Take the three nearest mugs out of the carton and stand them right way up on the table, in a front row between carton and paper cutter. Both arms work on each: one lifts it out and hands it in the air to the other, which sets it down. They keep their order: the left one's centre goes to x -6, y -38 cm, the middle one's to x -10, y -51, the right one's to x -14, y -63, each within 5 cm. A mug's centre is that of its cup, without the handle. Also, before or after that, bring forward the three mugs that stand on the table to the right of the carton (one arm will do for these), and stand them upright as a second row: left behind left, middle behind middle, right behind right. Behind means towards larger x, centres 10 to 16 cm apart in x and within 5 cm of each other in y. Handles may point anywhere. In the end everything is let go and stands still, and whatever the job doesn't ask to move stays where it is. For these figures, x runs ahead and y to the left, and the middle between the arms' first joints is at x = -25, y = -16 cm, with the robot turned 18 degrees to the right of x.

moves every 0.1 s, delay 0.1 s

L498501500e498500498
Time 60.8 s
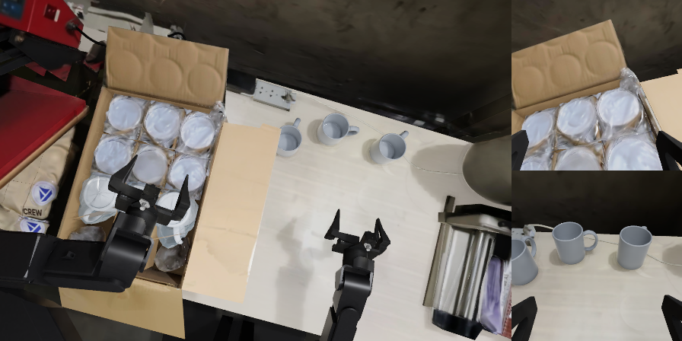C582 R562723256521538590597501477099e545732140 L451666280522538590589529466099e368660238

R501497500 L491503501499499502500e492499492
R501497500 L479509502497498505500e482497483
R501498500 L467513502497497507500e472494471
R501498500 L459515501497497508500e466490463
R500498500 L455516497495498510500e464484456
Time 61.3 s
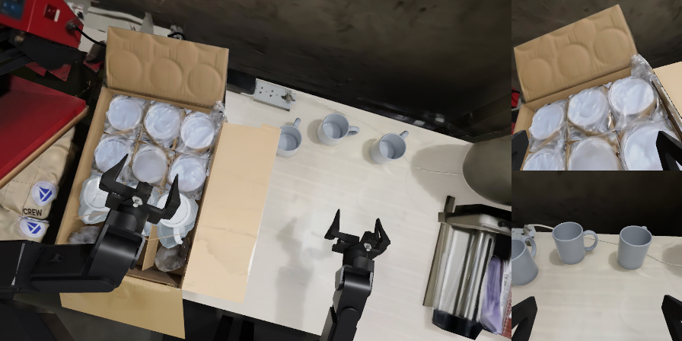C582 R562723256521538590597501477099e545732140 L442670281519542589586536464099e360657229

L451513493495499511500e463476450
L452509489495501511500e465466446
L453507483494503512500e470456444
L459502479493506511500e477445444
L466497475492508511500e486436447
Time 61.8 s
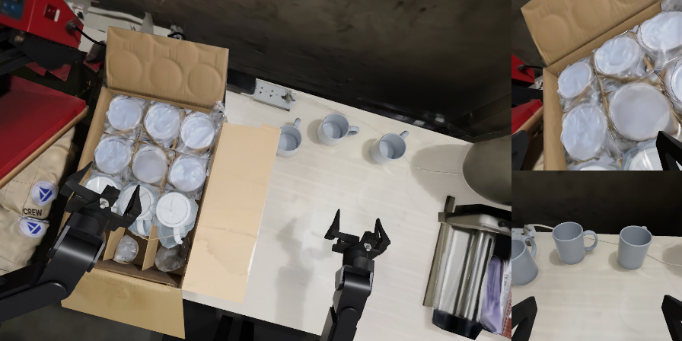C582 R562723256521538590597501477099e545732140 L420677275516557581575546453099e347639205

L475491472493510510500e497429453
L488486470492512507500e509423461
L498489466489514509500e521417472
L511483468490515506500e531420481
L521486466488515504500e541423490
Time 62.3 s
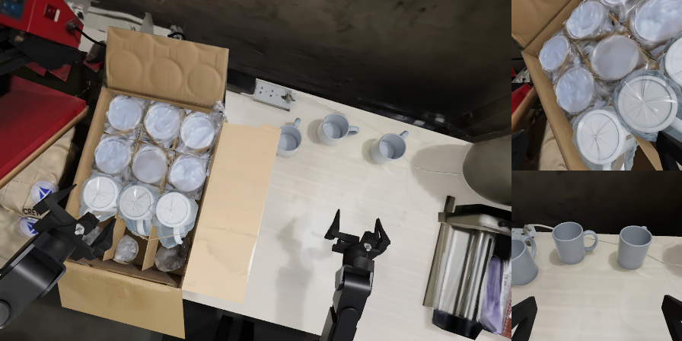C582 R562723256521538590597501477099e545732140 L416673261526571566558543431099e349606187

L530489464487516503500e548429499
L536492463486516501500e553437506
L539494464485515501500e556445511
L539497465485514500500e556455515
L538499467486512499500e552464516
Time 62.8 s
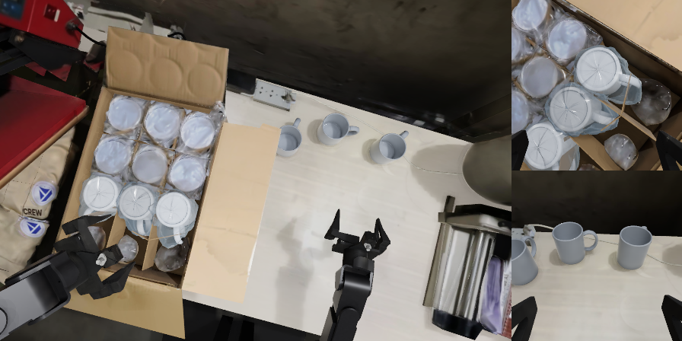C582 R562723256521538590597501477099e545732140 L436667241543584533535518408099e375573188

L533501469487509499500e547473516
L528502473489509499500e540480514
L520502479491506500500e530487511
L511502487494503501500e518493507
L505502493498502501500e508497503
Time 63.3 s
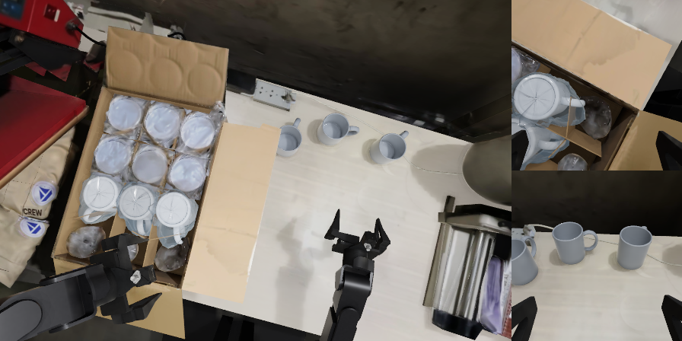C582 R562723256521538590597501477099e545732140 L449667231549586513525501403099e392563193

L501502496
L500502496
L500502496
L500502496
L500502496
L500502497
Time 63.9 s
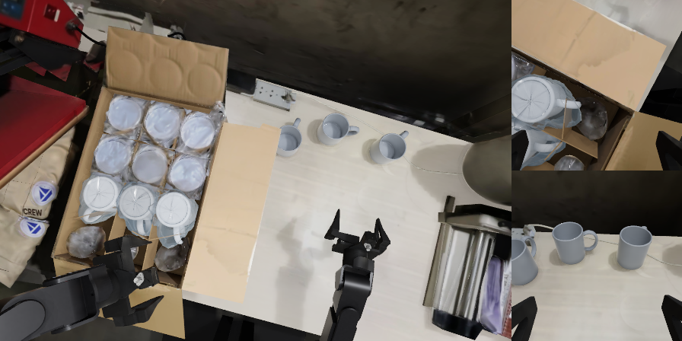C582 R562723256521538590597501477099e545732140 L449667230549586513524501403099e394562194

L500501498
hold
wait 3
R504502504499501500500
R507505508
R514509519497502501500
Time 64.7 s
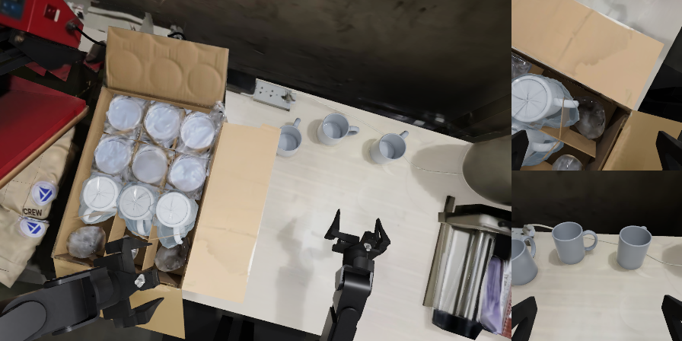C582 R562723256521539590597501476099e545732141 L449667229549587512524500403099e394562194

R521514527495503502500
R518510523496503502500
R519513520495503502500
R522517523494503502500
R527517529494504502500
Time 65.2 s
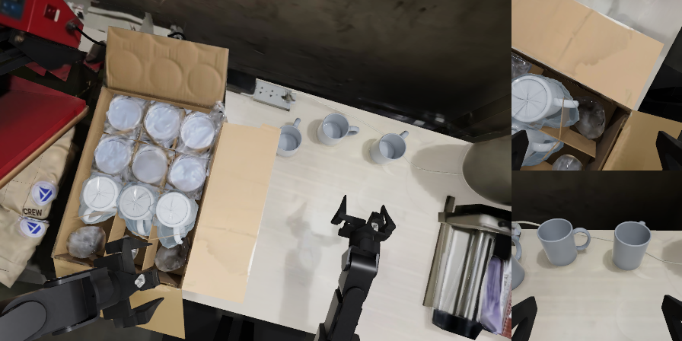C582 R570729267524546585596501472099e548732152 L449667229549587512524500403099e394562194

R519510520497503501500
R518513518496503501500
R521517521494504502500
R526516529494504502500
R520508520497503500500
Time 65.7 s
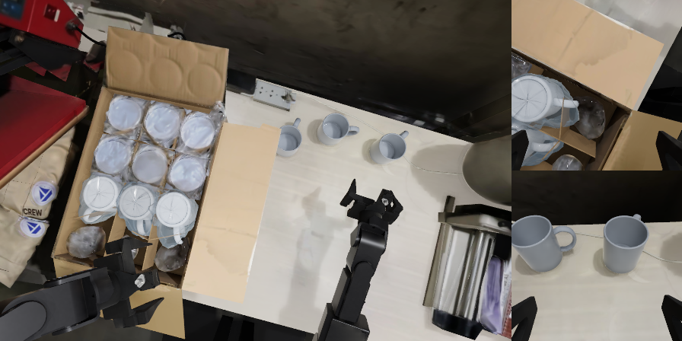C582 R578735279526553581595502468099e552730165 L449667229549587512524500403099e394562194

R520513517495503501500
R522517520494504502500
R527514526494504502500
R521507520496503500500
R518510514497503500500
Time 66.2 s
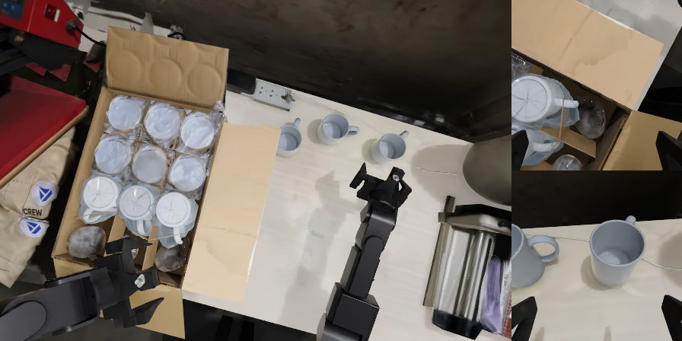C582 R586740289529559575593501463099e556725177 L449667229549587512524500403099e394562194

R514513511496502501500
R514510512496502501500
R514504511498502501500
R512503509
R511504506498502500500
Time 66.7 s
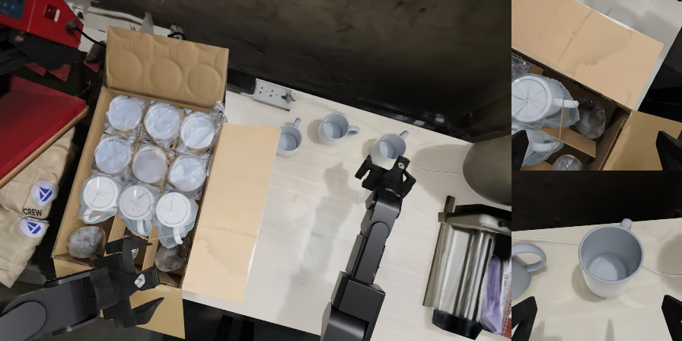C582 R590745294530563572592501461099e558722183 L449667229549587512524500403099e394562194

R509503504
R508501505
R509500506499501500500
R509501506
R509500507499501500500
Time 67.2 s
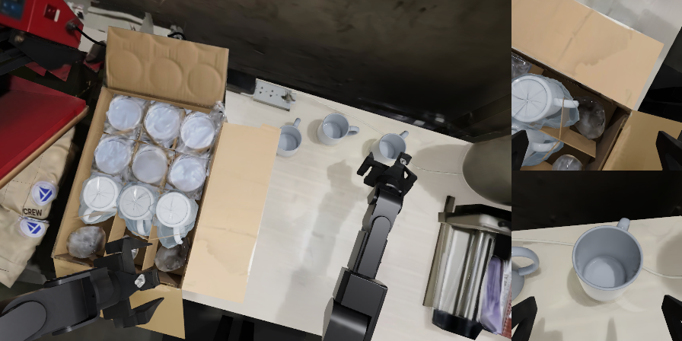C582 R592747296530564570592500460099e559721186 L449667229549587512524500403099e394562194

R508500504
R506499502
R506498501
R505498501
R505498501
R505498501
R504497501
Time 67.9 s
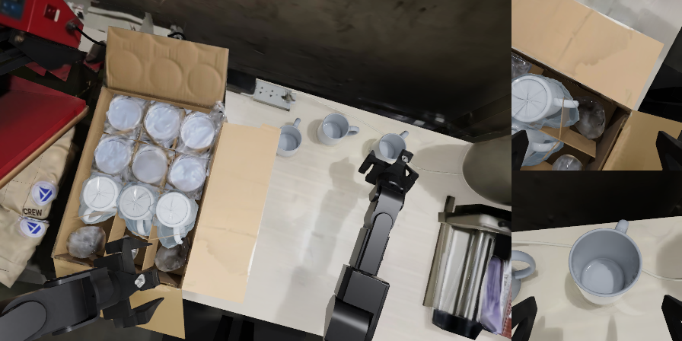C582 R593747297531565569591500459099e560720187 L449667229549587512524500403099e394562194

R502498501
hold
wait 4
R503504502
R505508505
R509518510
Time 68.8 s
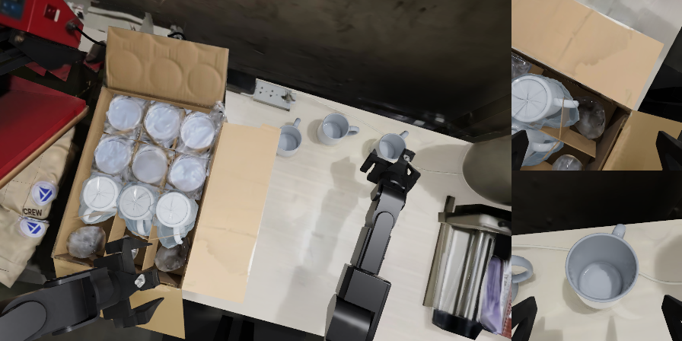C582 R595748298532564570591500459099e561718190 L449667229549587512524500403099e394562194

R510526515
R509531515498501502500
R507532513497501502500
R504529510496500502500
R503525507496500502500
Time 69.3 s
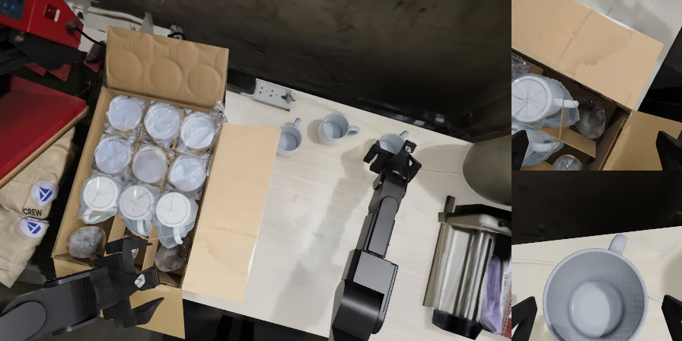C582 R600758306532563570591501458099e564710199 L449667229549587512524500403099e394562194

R503518505
R501516503
R499511500
R498508498
R498504498499499499469
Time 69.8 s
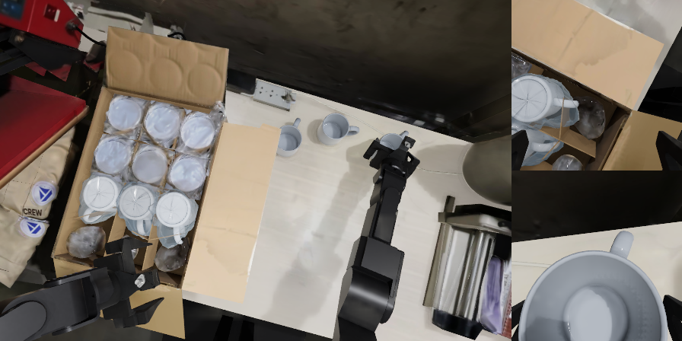C582 R601762309532565569590501457099e566704205 L449667229549587512524500403099e394562194

R498503499500499499469
R499502499500499499483
R499502499500499500484
R499497499500500500484
R500491498499500500484
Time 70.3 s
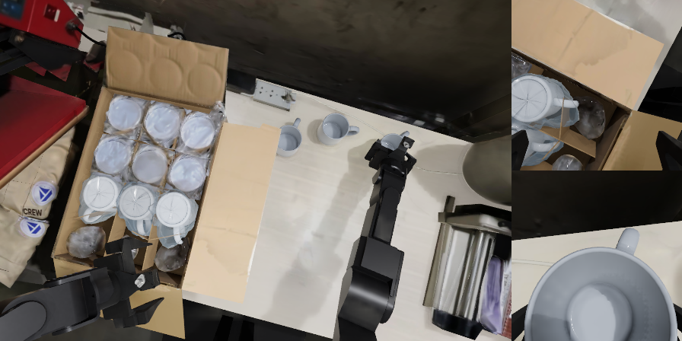C582 R601762309531565569591501458084e566706203 L449667229549587512524500403099e394562194

R498478491
R499466485503499498490
R500467478506500497490
R501472474507500498490
R500476472507500499490
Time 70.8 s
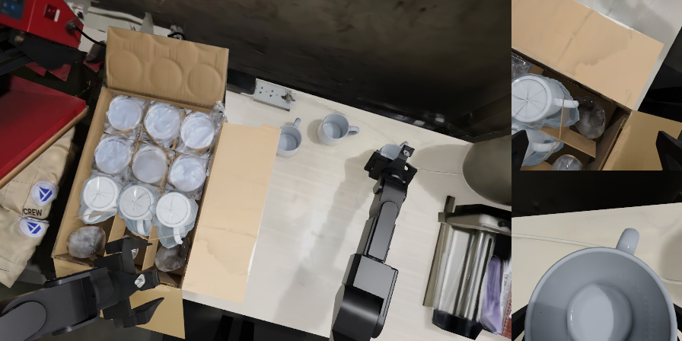C582 R599758297530569566591499459084e564715192 L449667229549587512524500403099e394562194

R502481482505501498490
R500485481505500499490
R497485475504500500490
R499484467505501499490
R501489476504500499490
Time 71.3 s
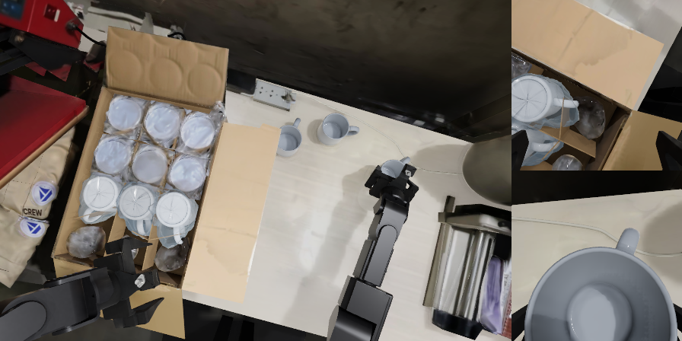C582 R597756283531568567591500459084e562723177 L449667229549587512524500403099e394562194

R500488477503500499490
R499483475504500499490
R499482468505500498490
R500490475503500499490
R499490476503500500490
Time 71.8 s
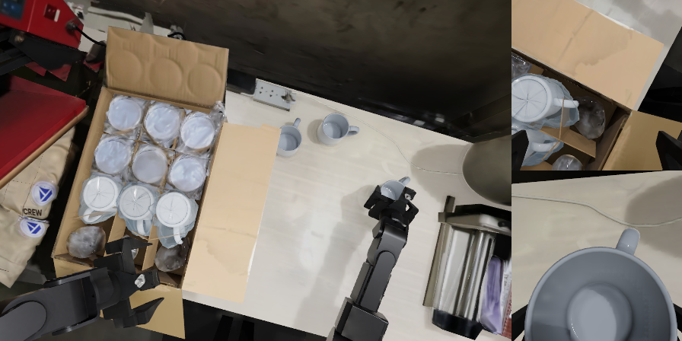C582 R596757269531568566591499458084e559728162 L449667229549587512524500403099e394562194

R498486474504500499490
R499483466505500498490
R500491474
R500491475
R498485474504500499490
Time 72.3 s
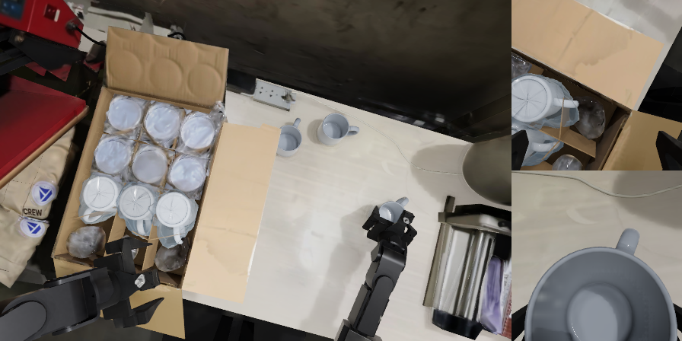C582 R595757256530568567591500458084e557729148 L449667229549587512524500403099e394562194

R498484465504500499490
R499491473
R499491475
R498487474504500499490
R499488468503500498490
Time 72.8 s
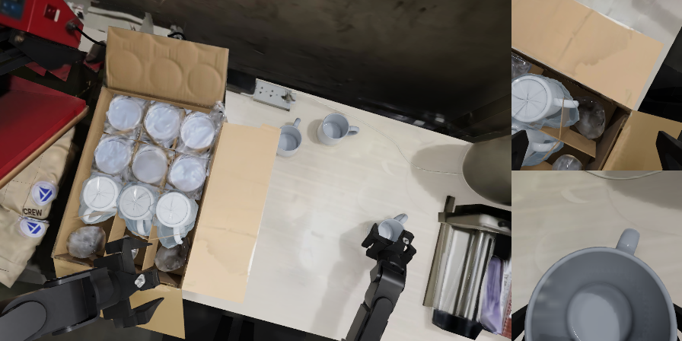C582 R593755242530567568591501458084e555729136 L449667229549587512524500403099e394562194

R499494473
R500497485
R500498493504500499490
R500502492503500499490
R499507489
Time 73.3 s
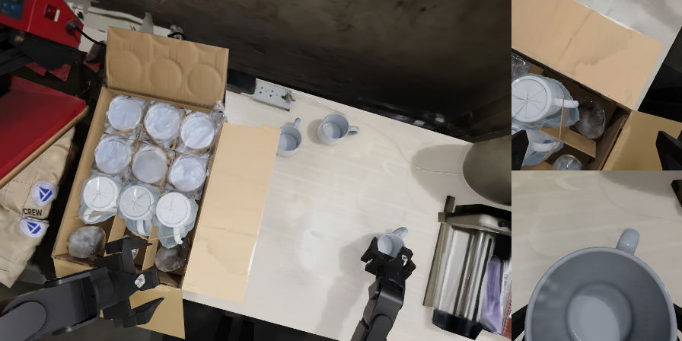C582 R593757234532565569591500458084e553728127 L449667229549587512524500403099e394562194

R499509489
R500507492
R500505496
R500505497
R499507497
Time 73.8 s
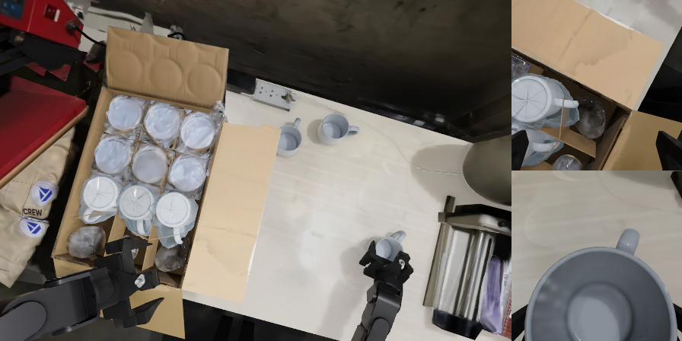C582 R593761232532566569591499459084e552728125 L449667229549587512524500403099e394562194

R499507497
R498504497
R498502497
R498501498
R498501498
R497501498
R499501497
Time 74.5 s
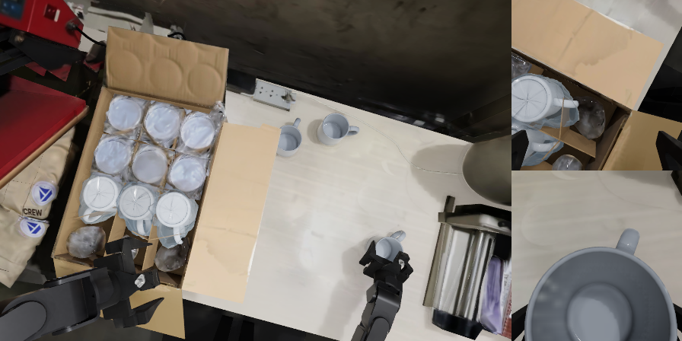C582 R593762232532565569591499459084e552728125 L449667229549587512524500403099e394562194

R500502497
R500502497
R499502498
R499502498
R499502498
R499501498
hold
R499501499
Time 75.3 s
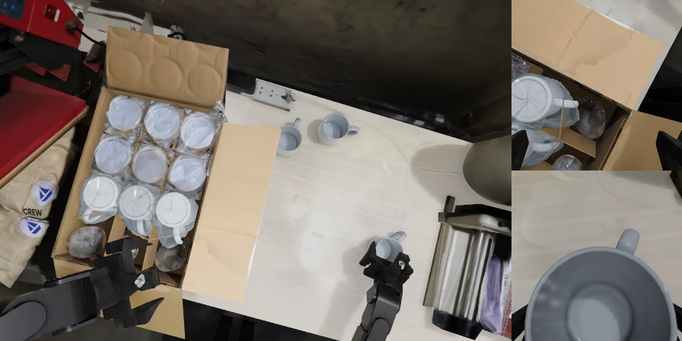C582 R593762231532564569591500458084e552727124 L449667229549587512524500403099e394562194

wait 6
R499501500500500501516
R499501500500500501516
R499495499500500500513
R499487499
R497474495
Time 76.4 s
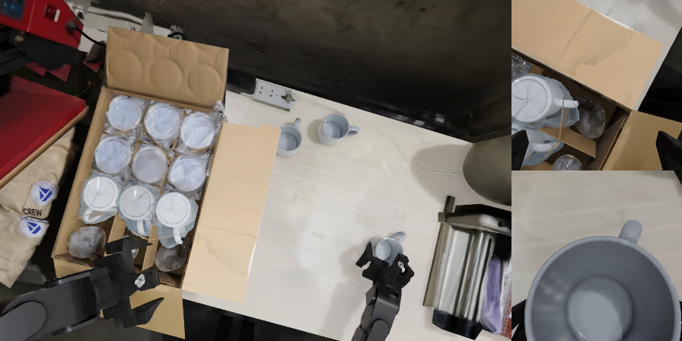C582 R592763230531567568591500458098e551727123 L449667229549587512524500403099e394562194

R496463492
R494454493504499498500
R492450494504499498500
R485462509503496498500
R479475525504493498500
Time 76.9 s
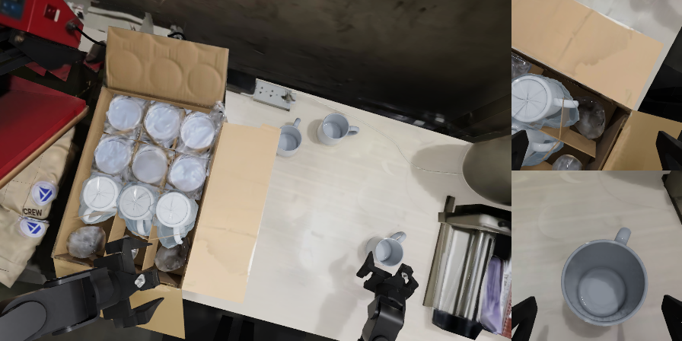C582 R588747225530567568592500460099e550726119 L449667229549587512524500403099e394562194

R476485532503493499500
R476485538504493499500
R476487540504493499500
R477492538503493499500
R486493527503495499500
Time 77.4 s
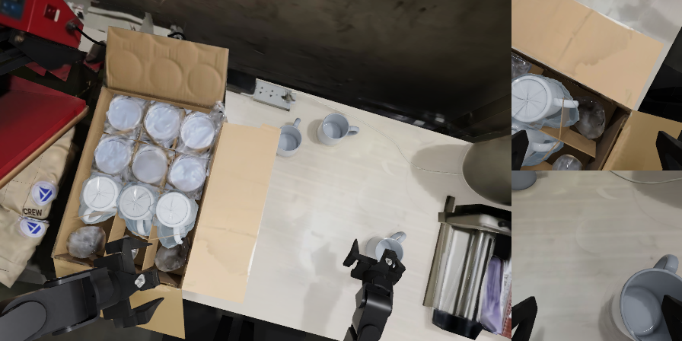C582 R575744238522565572596500471099e549729127 L449667229549587512524500403099e394562194

R487497525501495499500
R483498530500494499500
R477496539502493500500
R487494528502496500500
R487498525501496500500
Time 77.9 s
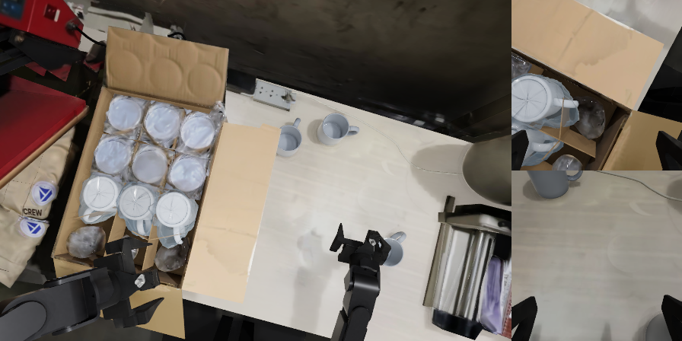C582 R566745248515565574598501479099e549731137 L449667229549587512524500403099e394562194

R483498530501494499500
R476496539502493499500
R487494528502496499500
R486496526501495500500
R483498529501494499500
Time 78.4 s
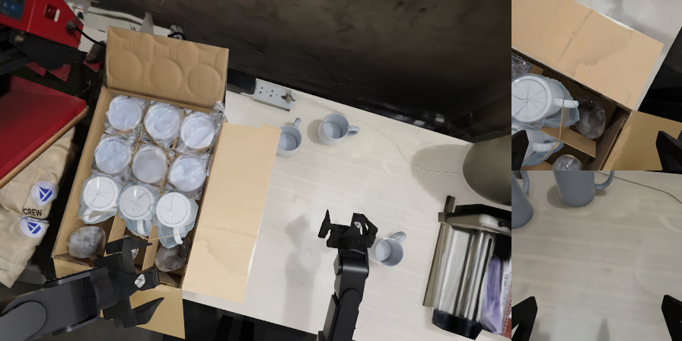C582 R558746258510566575599501487099e548732146 L449667229549587512524500403099e394562194

R477495538502493499500
R486494528501495500500
R487495526501496499500
R484497530501495499500
R476496537501493500500
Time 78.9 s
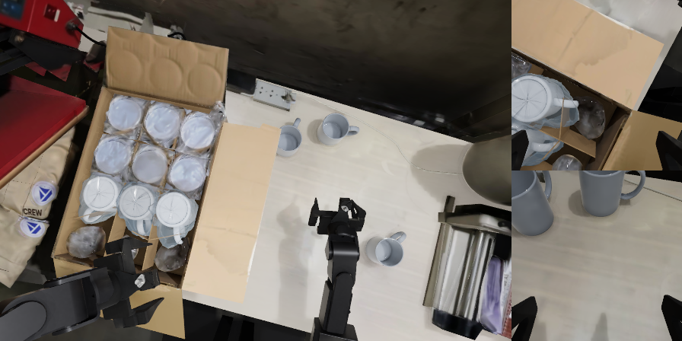C582 R549747269503566575600501496099e548732156 L449667229549587512524500403099e394562194

R486493528502495499500
R488495526502495499500
R483498529501494499500
R477495537501493499500
R486492528502496499500
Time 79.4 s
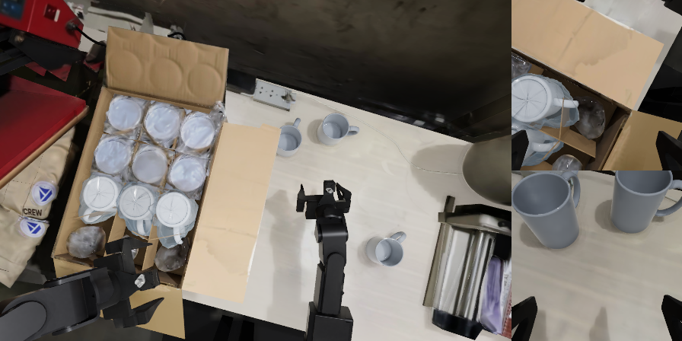C582 R539747281494566575600502506099e547731167 L449667229549587512524500403099e394562194

R488495526501496499500
R485498528500494498500
R480494534501494498500
R486491528502496499500
R489495521501496499500e507491522
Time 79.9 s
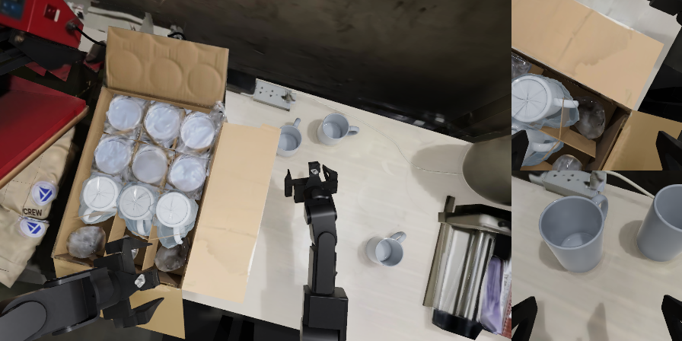C582 R531747292489565575599501513099e545728178 L449667229549587512524500403099e394562194

R492498519500496499500e509490520
R493495520501496498500
R499492519
R498493515501498498500
R496494514
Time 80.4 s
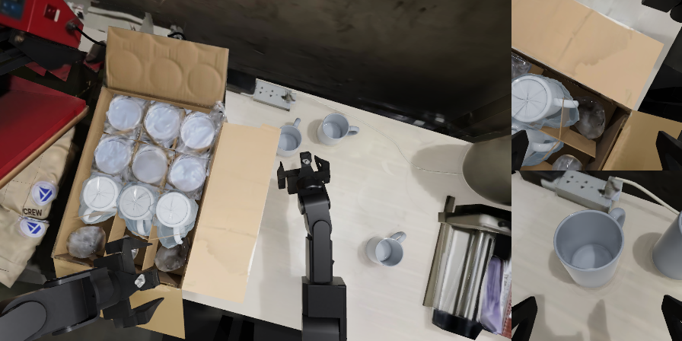C582 R527748296486566574598501517099e546726184 L449667229549587512524500403099e394562194

R498492512
R498491512502498499500e508492512
R498492513e510492513
R499492514502498498500
R506492513
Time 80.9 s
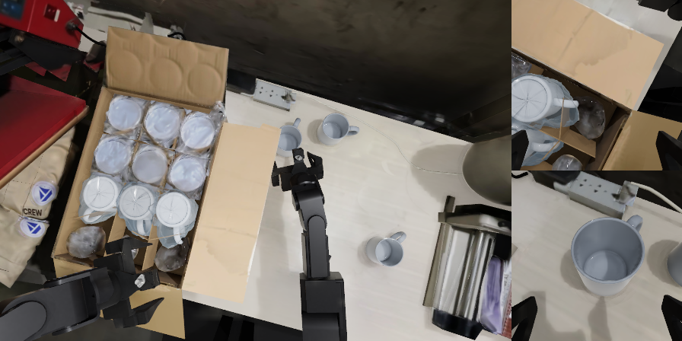C582 R522748299483565574598502521099e546724187 L449667229549587512524500403099e394562194

R506493510
R506493508
R505492508
R506492508
R506492508
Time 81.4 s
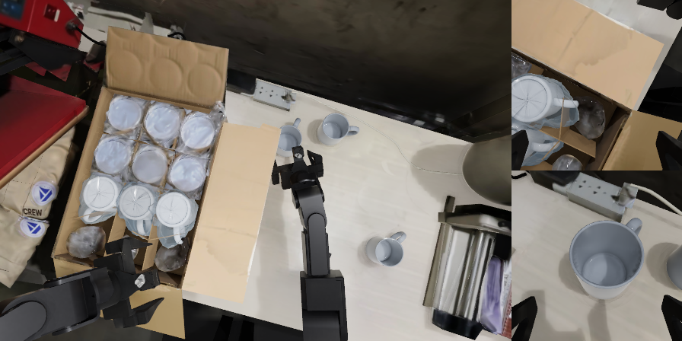C582 R522748300483565574598501521099e546724188 L449667229549587512524500403099e394562194

R506493506
R504498502
R503501500
hold
hold
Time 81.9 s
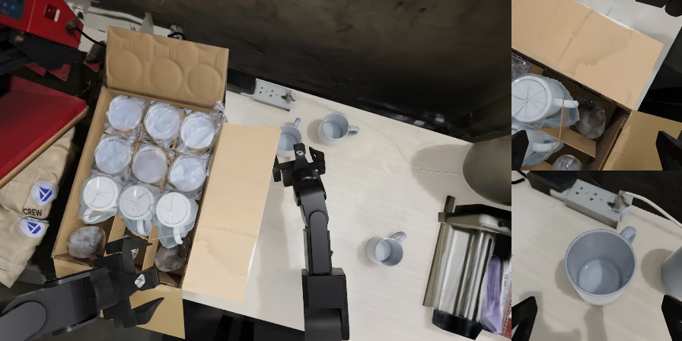C582 R523747302484565574598500521099e547723190 L449667229549587512524500403099e394562194

hold
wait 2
R499503504
R499507508
R497517515
R494524520
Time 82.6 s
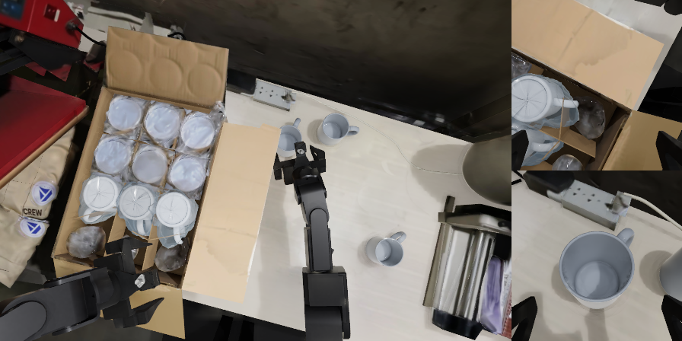C582 R525749305484563576598500521099e547721193 L449667229549587512524500403099e394562194

R493529519
R488529517497499500500
R489526513497499500500
R492523510
R492517507e499488516
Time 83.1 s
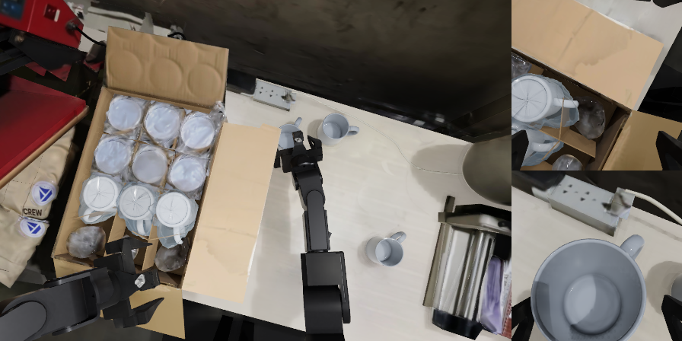C582 R524760314484564575598500521099e547715202 L449667229549587512524500403099e394562194

R492513505e499489514
R494507503
R497504500
R495501500500500500469
R495500500500499500469
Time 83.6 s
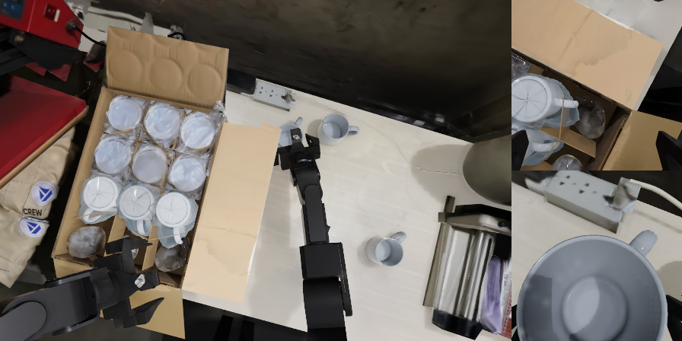C582 R523763315484565574598500520092e547712206 L449667229549587512524500403099e394562194

R495500500500499500482
R496501500500500500487
R496495500500500500486
R495489499500500500486
R496477490
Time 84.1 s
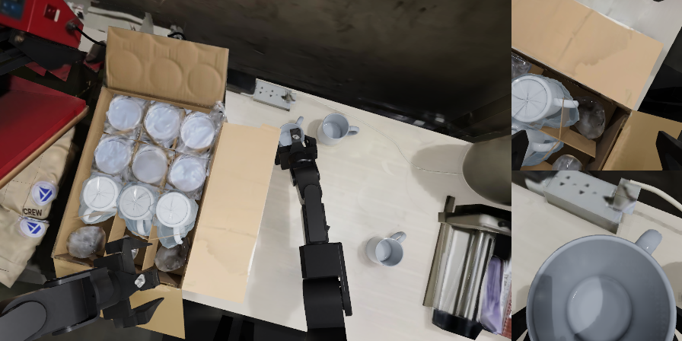C582 R523763315485567573598500520082e547713204 L449667229549587512524500403099e394562194

R497464482e513515475
R499467474505499502490e516520466
R506477470506498499490
R505484467505499501490
R500488476504499501490
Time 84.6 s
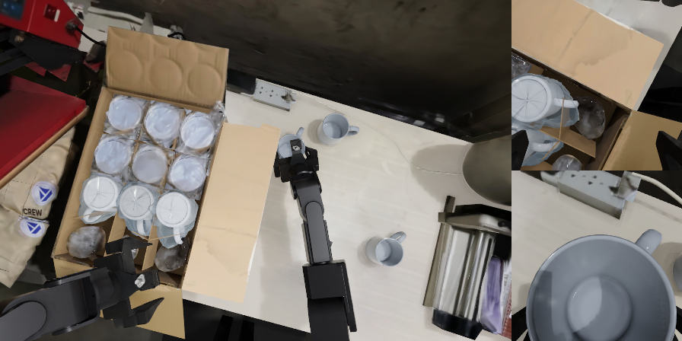C582 R522756301484568571598500521082e551720192 L449667229549587512524500403099e394562194

R502487477504500501490
R503484473504500501490
R505483466505500501490
R504490473503500501490
R503490474503500501490
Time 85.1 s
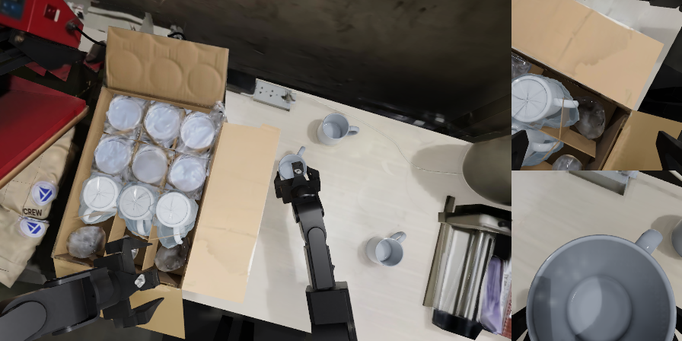C582 R523757286484568571598501522082e554726178 L449667229549587512524500403099e394562194

R504485472504500501490
R505483466505500501490
R504490473503500500490
R503491473
R503486471504500501490
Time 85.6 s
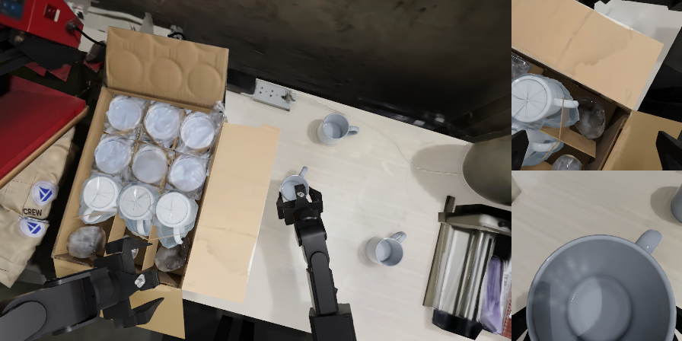C582 R524757273484568571598501522082e556729163 L449667229549587512524500403099e394562194

R505485464504500501490
R503492471
R503491473
R503487471504500501490
R505486466504500500490
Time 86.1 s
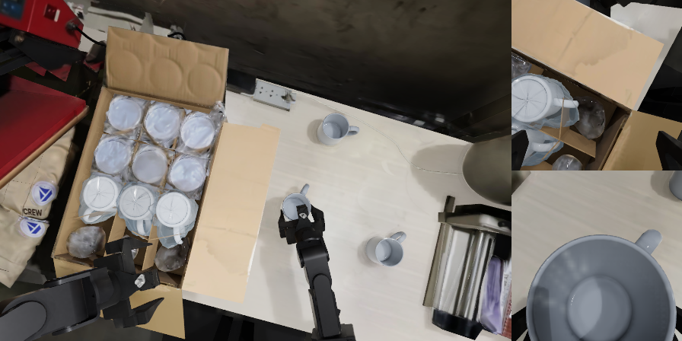C582 R526755259484567573598501521082e558729151 L449667229549587512524500403099e394562194

R503493471
R501497482
R502499489504500500490
R504502489
R503505487
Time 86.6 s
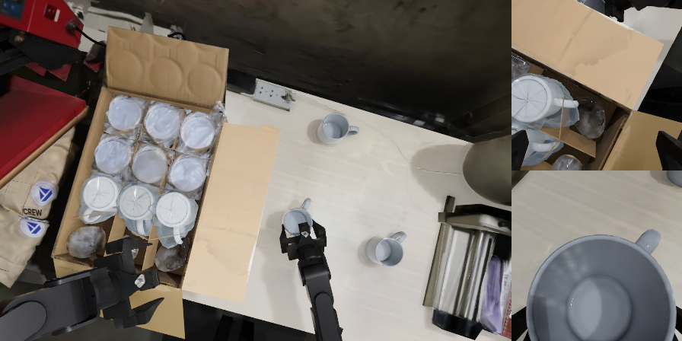C582 R526758250483566573598501522082e559728141 L449667229549587512524500403099e394562194

R503504490
R503503493
R504505494
R503507495
R503507495
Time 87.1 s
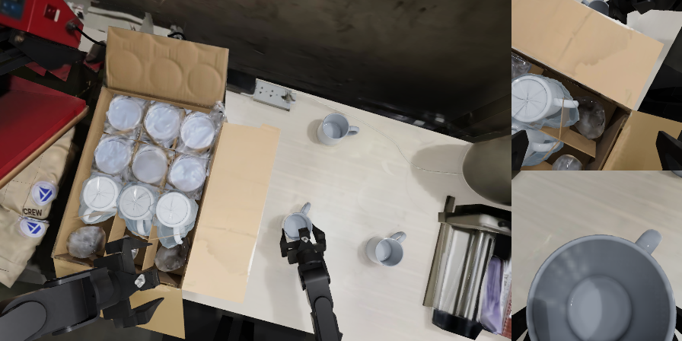C582 R527761248484565574598501521082e559728138 L449667229549587512524500403099e394562194

R502506496
R502503496
R501501496
R501500496
R501500496
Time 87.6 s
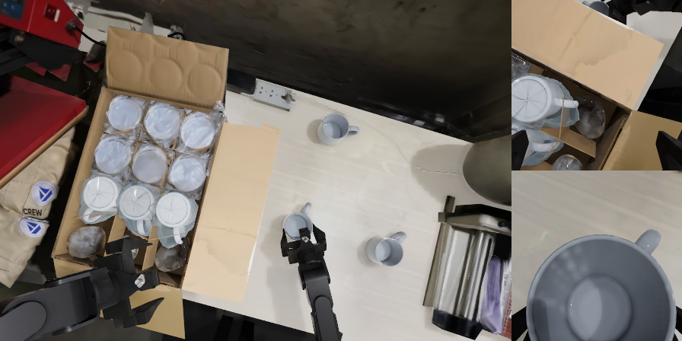C582 R527763248484565574598501521082e559728138 L449667229549587512524500403099e394562194

R501500496
R501500496
R501500497
R501500497
hold
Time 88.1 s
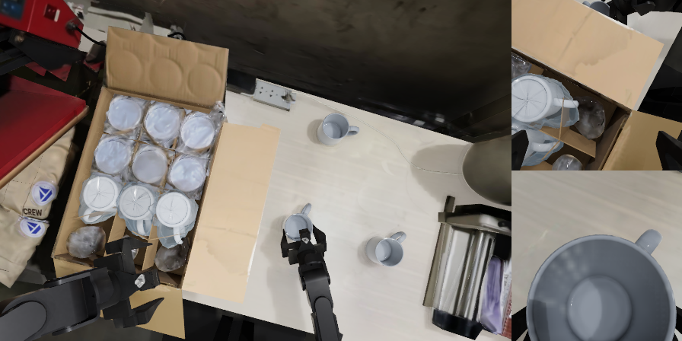C582 R527763247484565574598501521082e559728137 L449667229549587512524500403099e394562194

hold
hold
hold
R500500500500500500518
R500500500500500500518
R500495498500500500514
